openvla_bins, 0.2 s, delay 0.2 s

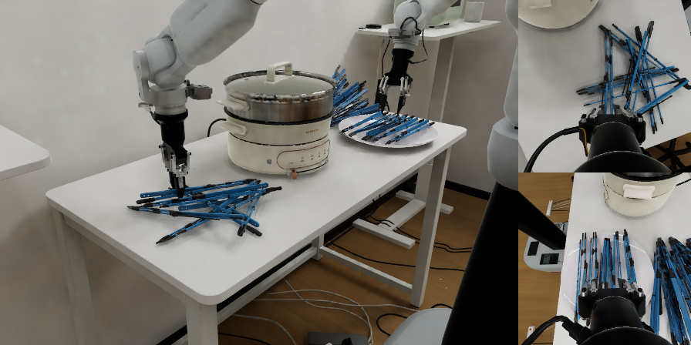R 413 -194 1457, -19 98 9, -73 -20 66, 52. L -178 48 1022, 2 93 38, 48 32 -81, 23. Camera 483, 0 -92 -40

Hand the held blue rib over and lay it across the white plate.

116 117 100 128 125 134 147 139 98 115 128 127 129 0
